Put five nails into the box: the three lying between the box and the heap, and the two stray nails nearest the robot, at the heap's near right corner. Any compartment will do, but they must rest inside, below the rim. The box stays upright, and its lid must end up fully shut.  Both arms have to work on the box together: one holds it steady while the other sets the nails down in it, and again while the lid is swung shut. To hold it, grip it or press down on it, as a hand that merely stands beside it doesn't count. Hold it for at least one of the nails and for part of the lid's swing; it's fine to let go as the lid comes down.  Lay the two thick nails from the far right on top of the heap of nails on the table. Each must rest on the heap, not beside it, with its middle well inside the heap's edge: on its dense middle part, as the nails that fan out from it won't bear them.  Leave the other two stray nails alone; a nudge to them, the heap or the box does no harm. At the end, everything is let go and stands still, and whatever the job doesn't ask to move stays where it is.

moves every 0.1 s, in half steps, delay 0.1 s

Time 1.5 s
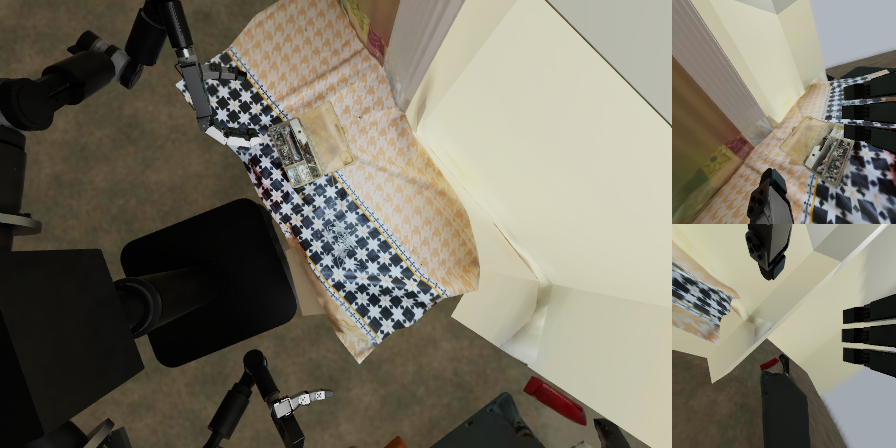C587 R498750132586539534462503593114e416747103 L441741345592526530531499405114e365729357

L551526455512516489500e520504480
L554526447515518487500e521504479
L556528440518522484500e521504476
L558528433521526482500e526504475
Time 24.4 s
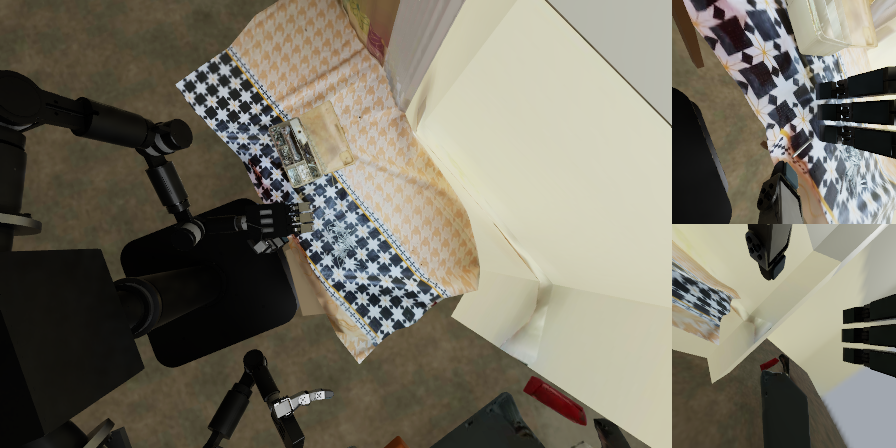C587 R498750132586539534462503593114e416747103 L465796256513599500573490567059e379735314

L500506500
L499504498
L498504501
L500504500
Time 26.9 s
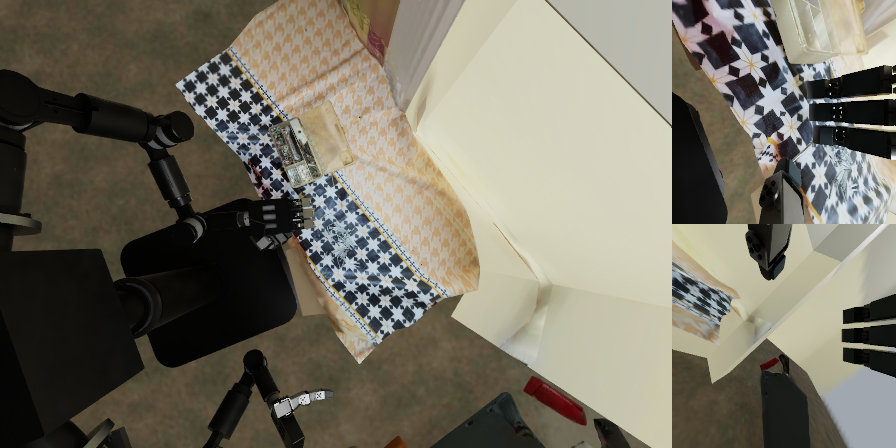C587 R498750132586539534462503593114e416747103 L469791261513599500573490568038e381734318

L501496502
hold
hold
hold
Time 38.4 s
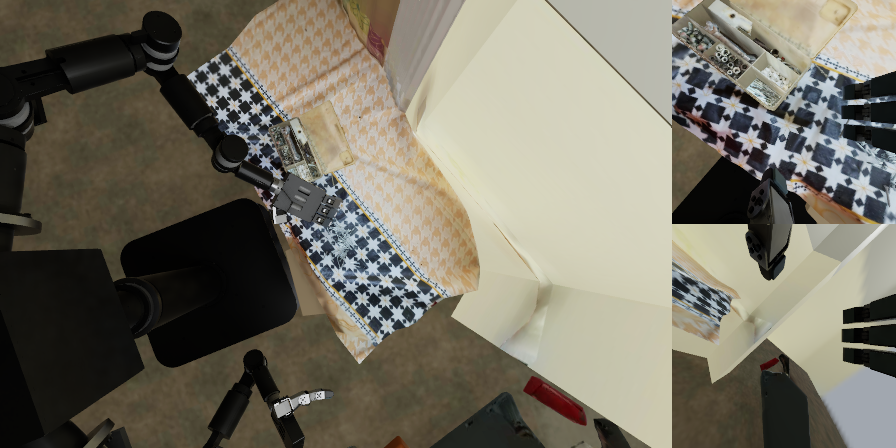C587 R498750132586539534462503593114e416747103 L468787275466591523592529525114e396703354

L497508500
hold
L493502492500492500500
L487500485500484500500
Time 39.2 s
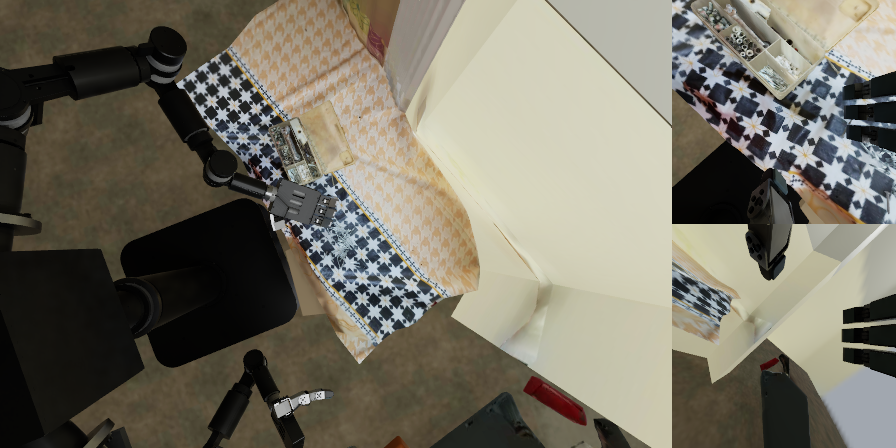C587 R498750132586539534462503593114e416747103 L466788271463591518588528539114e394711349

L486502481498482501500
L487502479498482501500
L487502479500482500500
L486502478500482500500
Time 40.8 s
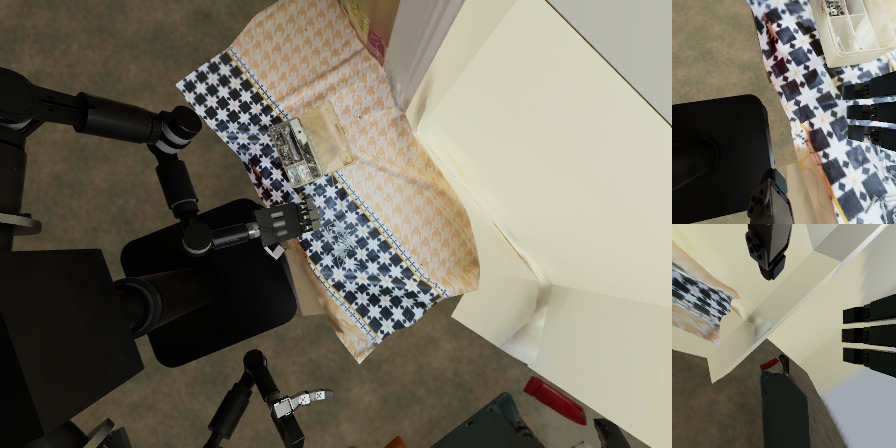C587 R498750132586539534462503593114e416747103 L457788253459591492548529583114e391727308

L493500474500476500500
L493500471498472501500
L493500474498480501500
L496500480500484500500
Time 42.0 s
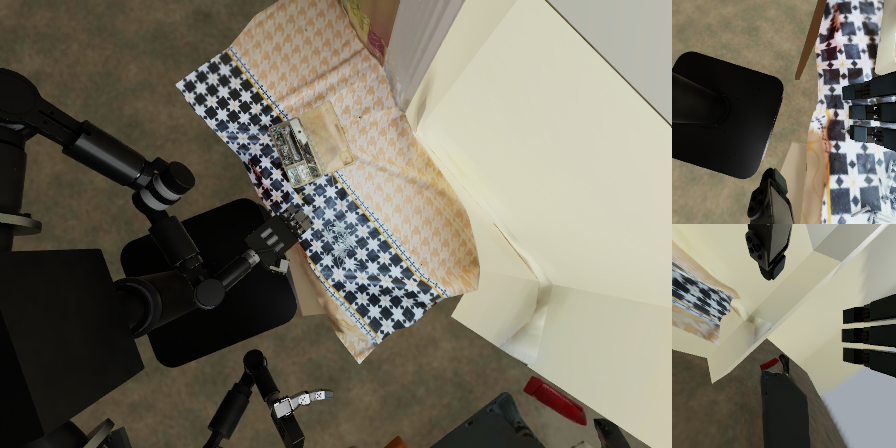C587 R498750132586539534462503593114e416747103 L456789241467591474508530595114e389718274

L504488499
L507478502
L508468503
L505466503
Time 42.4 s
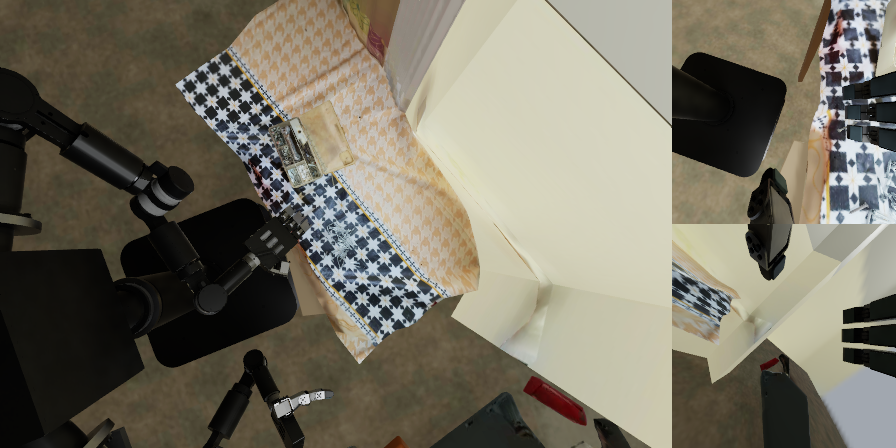C587 R498750132586539534462503593114e416747103 L456785241465590474507530595114e390715272

L501466502
L500480500
L500496500
L500500500
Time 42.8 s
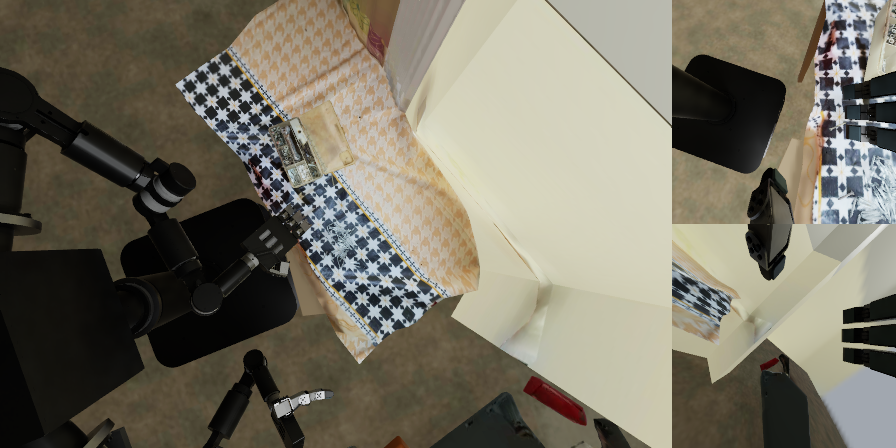C587 R498750132586539534462503593114e416747103 L456780241466590474507530595114e391715273

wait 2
L507498502499502498500e506504513
L518492503496512495500e519508539
L522488507496526493500e531512571
L510494515499536496500e539510593
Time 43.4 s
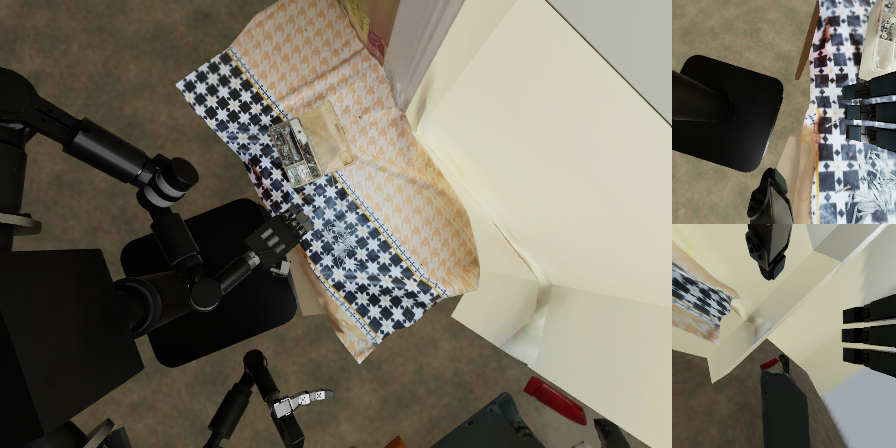C587 R498750132586539534462503593114e416747103 L459779241466591475514531594114e394716279

L487506522504538502500e538502597
L471514528505534506500e530498583
L473514524504522505500e519496558
L489506512503508503500e506498522
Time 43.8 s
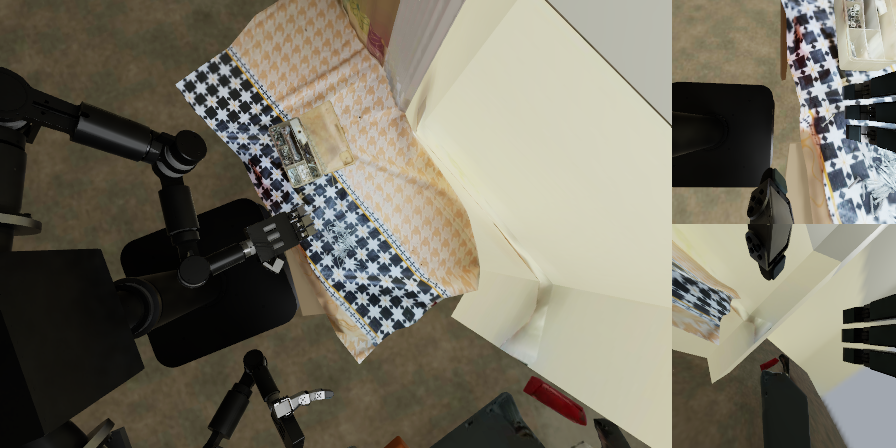C587 R498750132586539534462503593114e416747103 L455781246460591487539529587114e400717296

hold
hold
hold
hold
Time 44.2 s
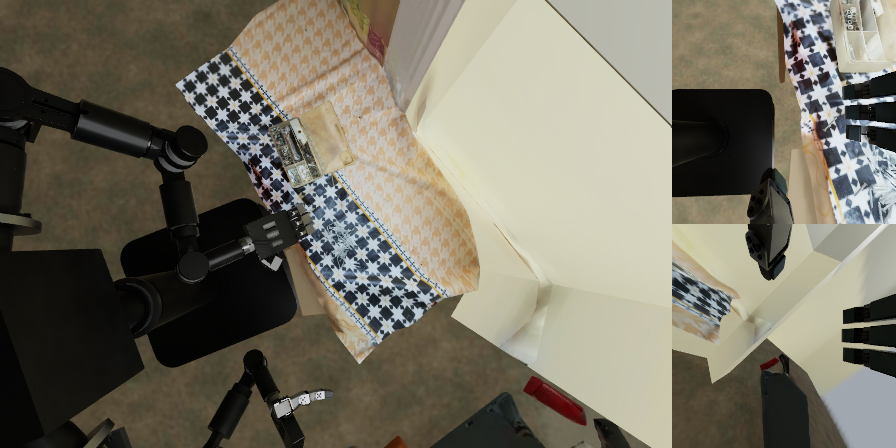C587 R498750132586539534462503593114e416747103 L455781247459590488539529587114e401717300

L490504504499508498500
L481510509499518498500
L479512513500520500500
L484510512501514502500
L482510510500514500500
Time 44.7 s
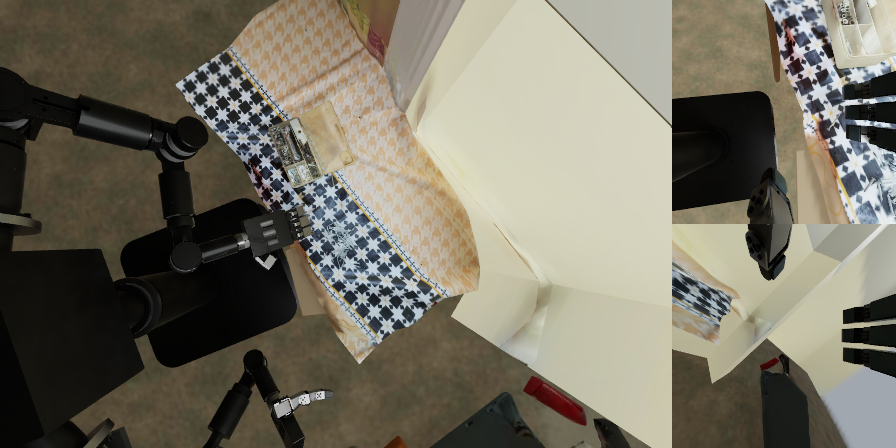C587 R498750132586539534462503593114e416747103 L451782248458591493550530582114e401718307

L480510510500518500500
L477512513500520500500
L481510509500514500500
L490516504
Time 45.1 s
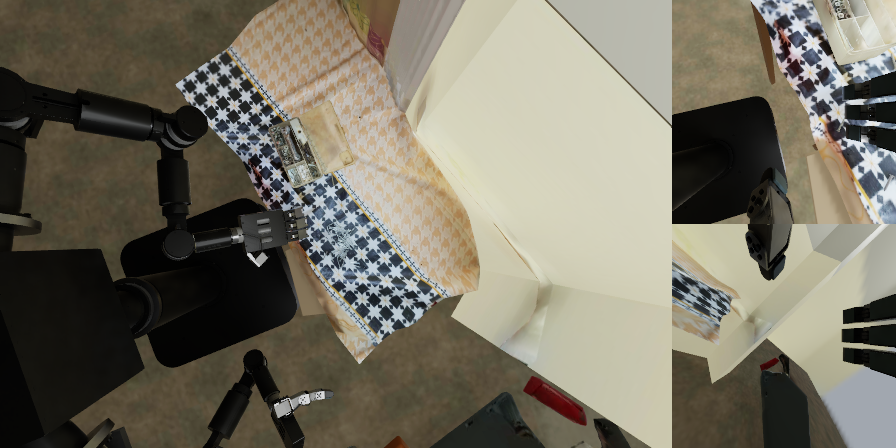C587 R498750132586539534462503593114e416747103 L447784250458591498559530575114e400719313

L493522498
L490526498
L494518500
L497508500
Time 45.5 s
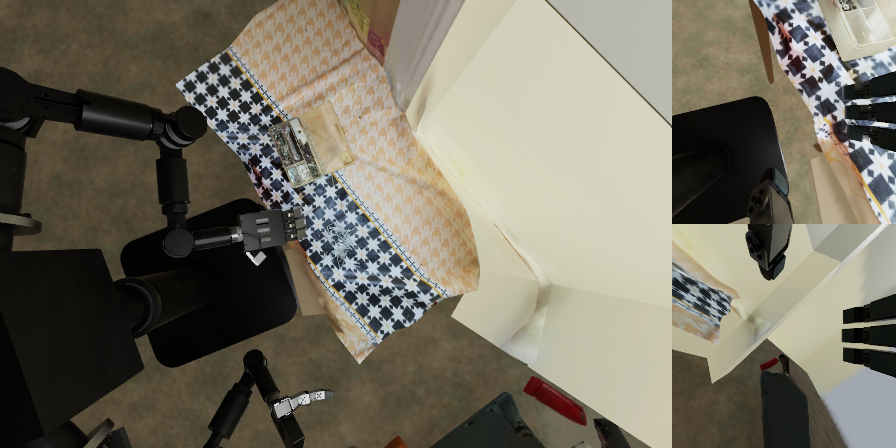C587 R498750132586539534462503593114e416747103 L446788250459591498560529574114e399720314

hold
L500502503500486500500
L502502509500472500500
L504500510501470502500
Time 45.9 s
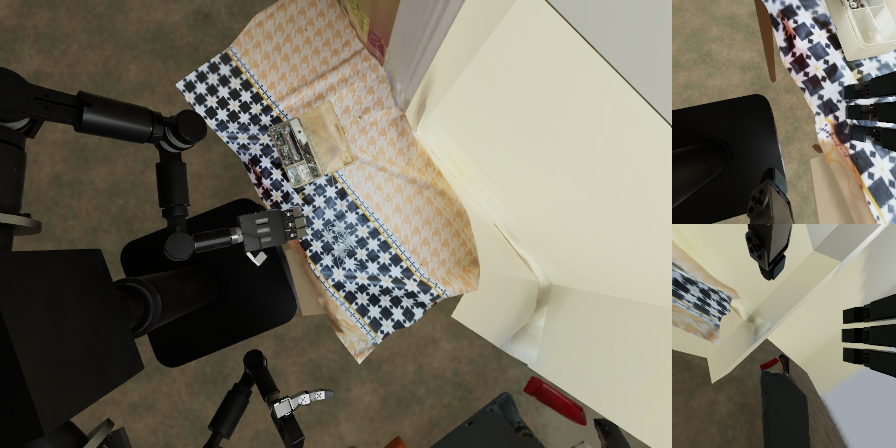C587 R498750132586539534462503593114e416747103 L446788249459591493553530580114e398721310

L505500509501470502500
L508502509500468500500
L509502511500468500500
L509500513501468502500
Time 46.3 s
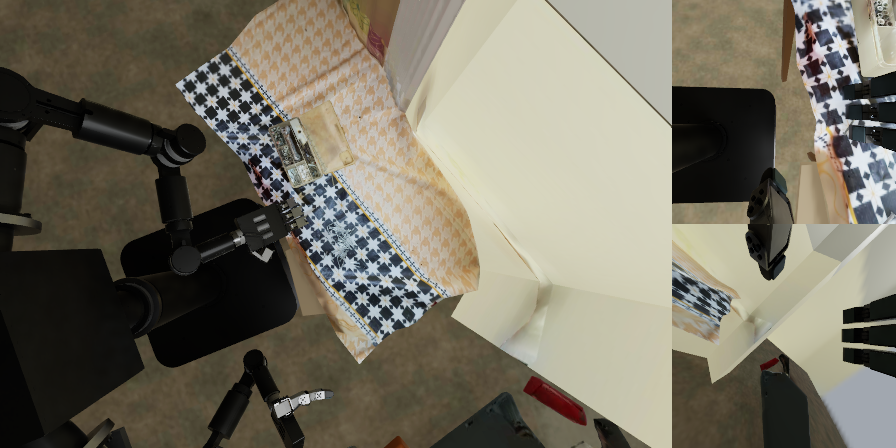C587 R498750132586539534462503593114e416747103 L448789251462591485535530589114e396722302

L510500515501468502500
L512500514500470500500
L513500515498470501500
L511496509498482501500
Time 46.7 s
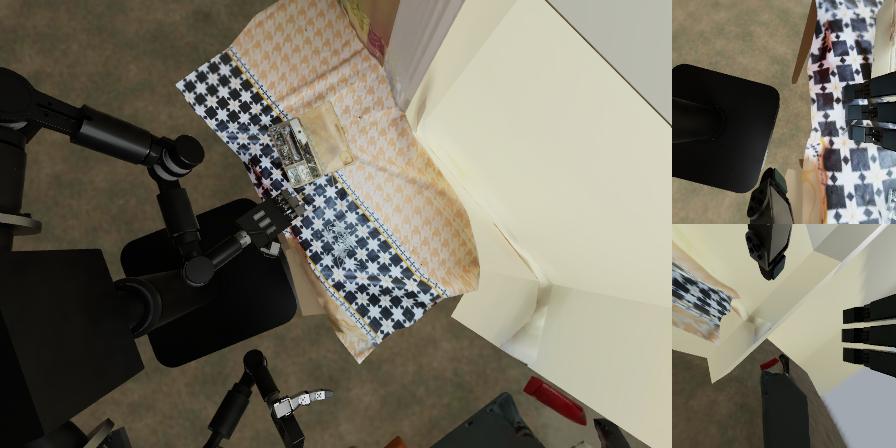C587 R498750132586539534462503593114e416747103 L451789255466591476513530594114e396721294

L508488503
L507478505
L507468505
L504446502
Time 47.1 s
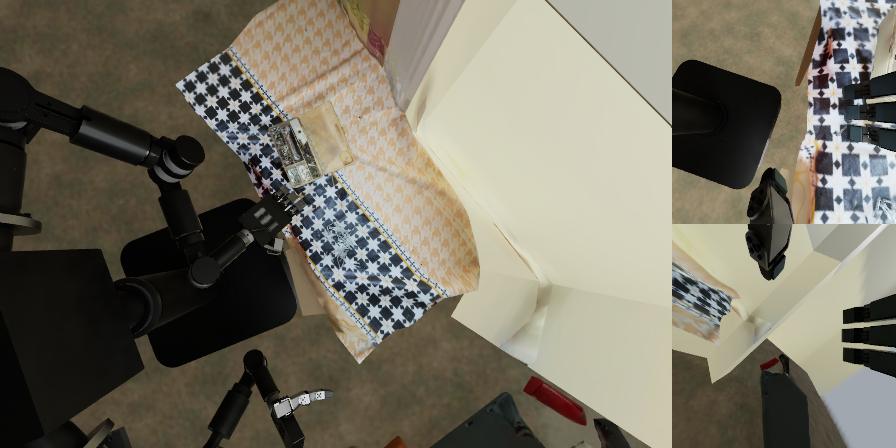C587 R498750132586539534462503593114e416747103 L452785256466590474508530595114e398719293

L501426502
L503454500
L502490499
hold
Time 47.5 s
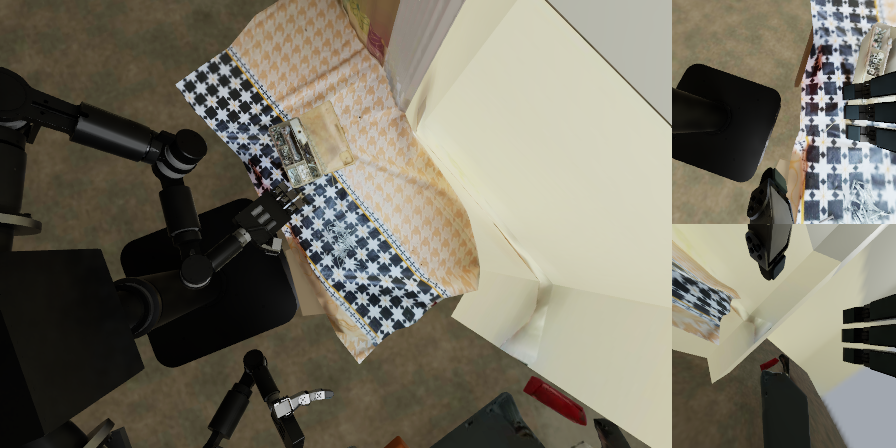C587 R498750132586539534462503593114e416747103 L453775256467591474507530595114e401716295

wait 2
L509498508502500496500e501500504
L535496528505504482500e503502519
L568492550511508464500e506504540
L589484565515514450500e506504558
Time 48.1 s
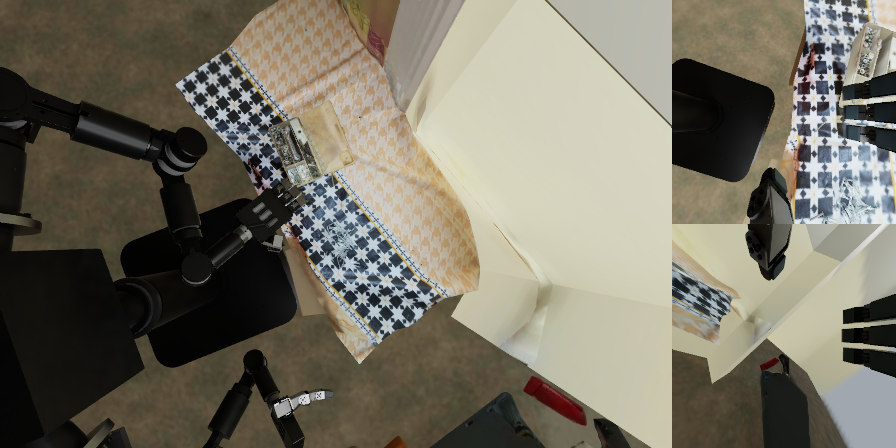C587 R498750132586539534462503593114e416747103 L460775262479595478514525596114e401716300

L595470566515524441500e505504575
L587462559515536439500e504500590
L567462545514548443500e502494597
L537472526513556451500e499488602
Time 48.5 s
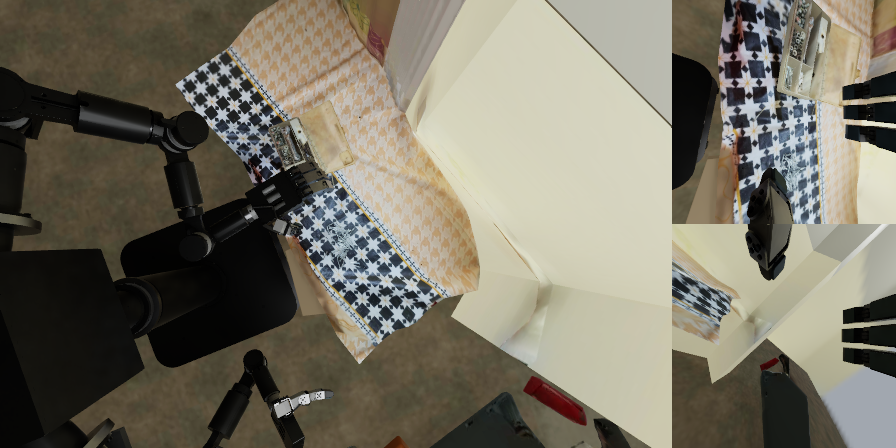C587 R498750132586539534462503593114e416747103 L477768273515598486540506591114e402717314

L502488511512562463500e495484597
L467508502513566475500e491480596
L440528502511564488500e489476587
L425540505509556498500e488476574
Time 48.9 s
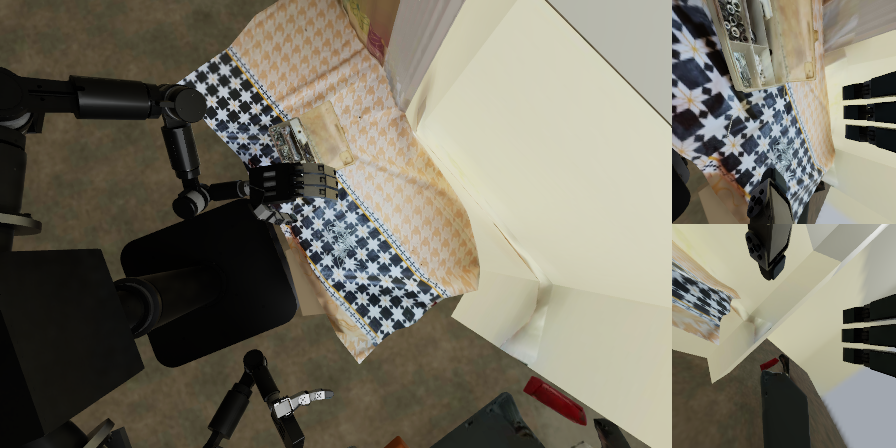C587 R498750132586539534462503593114e416747103 L475767274532593481577486562114e401713334

L420542509508546503500e488478562
L431536510507534508500e490482546
L457524509504520507500e494488527
L486508505501508502500e498496510
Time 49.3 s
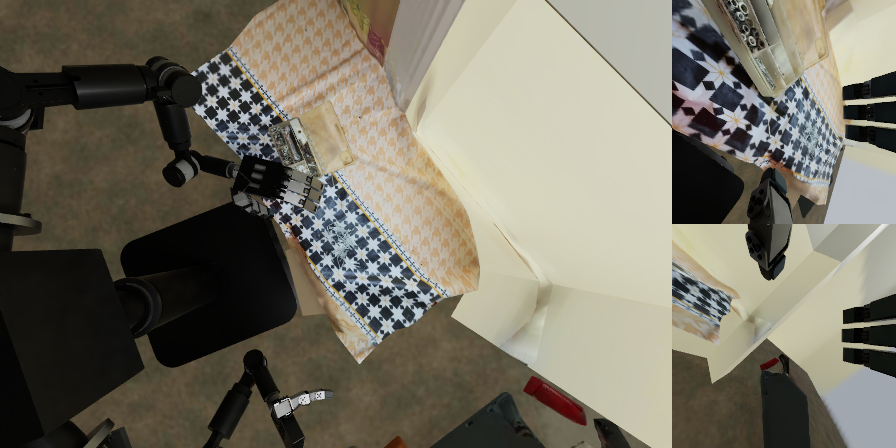C587 R498750132586539534462503593114e416747103 L459775275522595476593487534114e398709346

hold
hold
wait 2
L500498497500502500500e501498502
L502492487500512497500e507490502
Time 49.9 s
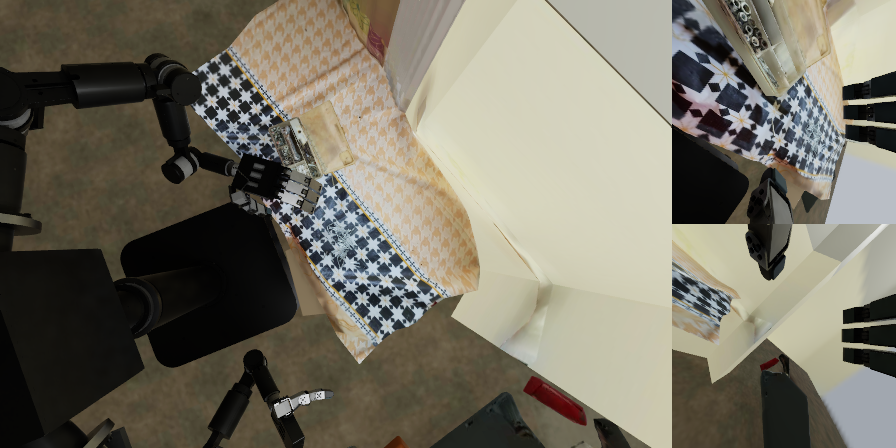C587 R498750132586539534462503593114e416747103 L459775275522594476594487533114e399708347

L504486478501526492500e514482501
L503484473504538489500e518472503
L497488473511548491500e522464504
L490498482516554494500e525456504
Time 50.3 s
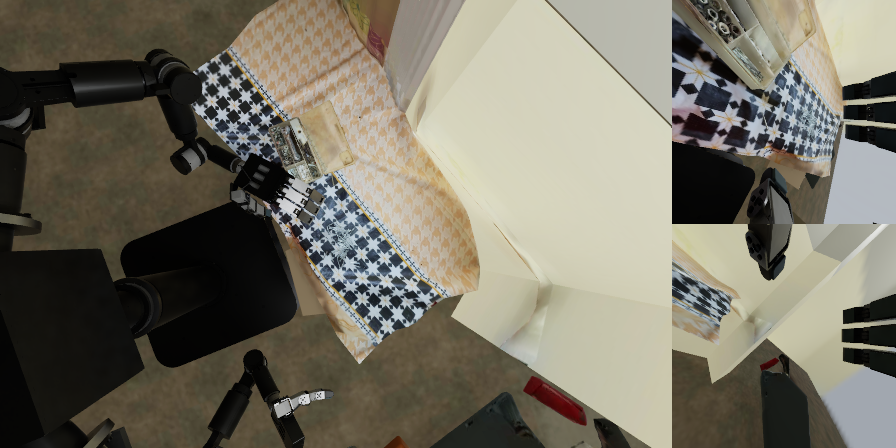C587 R498750132586539534462503593114e416747103 L459773271521594472598482511114e401704348

L486510499524556497500e527452503
L483524520531556502500e527448503
L486534544538552507500e524448503
L493538568545544509500e521448503
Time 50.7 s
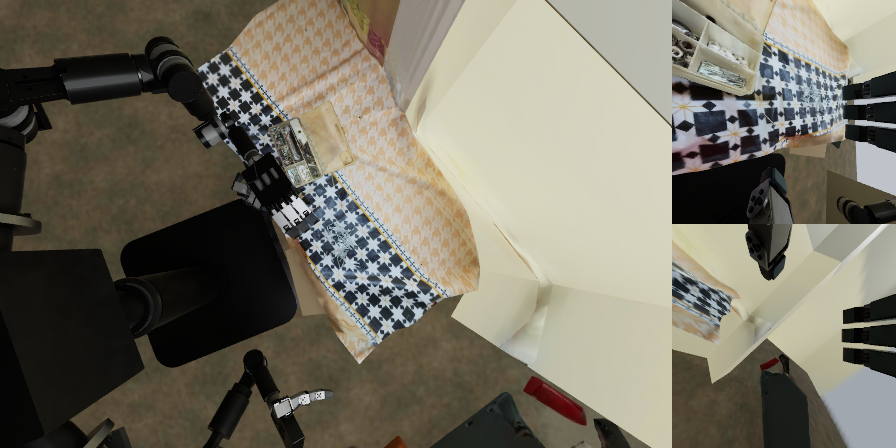C587 R498750132586539534462503593114e416747103 L455777274508599487591488462114e407692349

L503536585545534509500e518450503
L511530594545526509500e514456501
L514520589539518508500e511462501
L518510572531512505500e508472501
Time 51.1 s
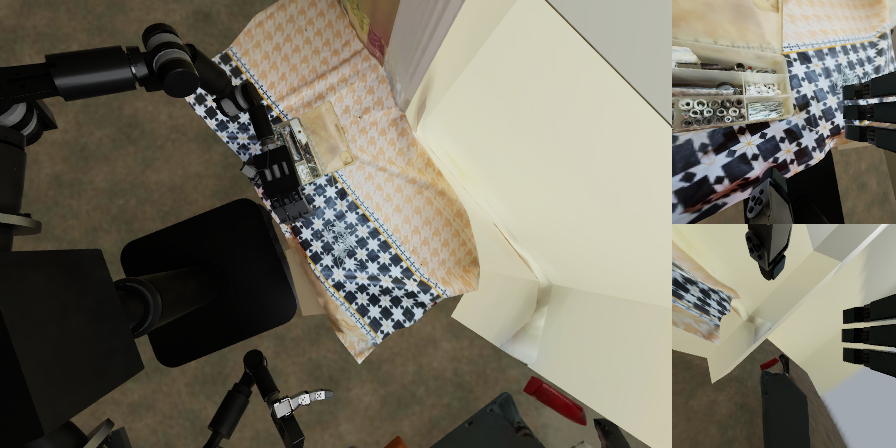C587 R498750132586539534462503593114e416747103 L456784293500598518582511443114e410683349

L511506543518506503500e504484499
L503502516507502499500e502494499
hold
hold
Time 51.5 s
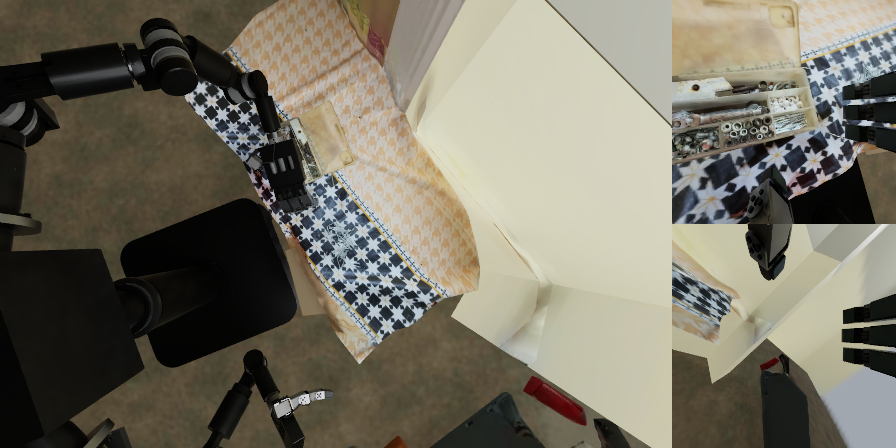C587 R498750132586539534462503593114e416747103 L457785298500596526580516442114e411680349

hold
hold
L497510505
L495518512
L491522514
